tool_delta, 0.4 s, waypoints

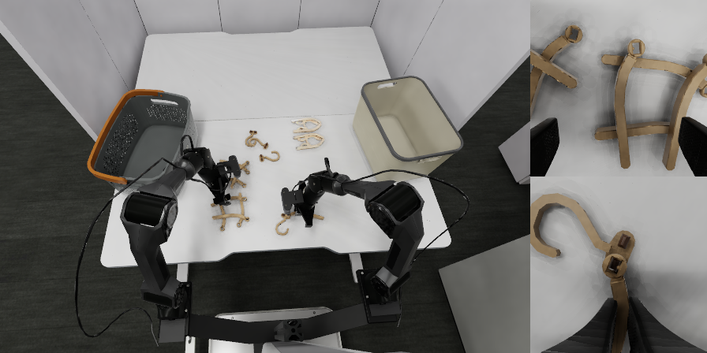R 117 965 385, -21 98 -5, -8 3 100, 10. L -141 913 440, 22 98 -1, 29 -7 -95, 89. Camera 993, 0 88 48, 100 0 0

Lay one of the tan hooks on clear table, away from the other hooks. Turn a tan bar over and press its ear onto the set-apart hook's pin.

R497499511500501501490 L500500500500500500501
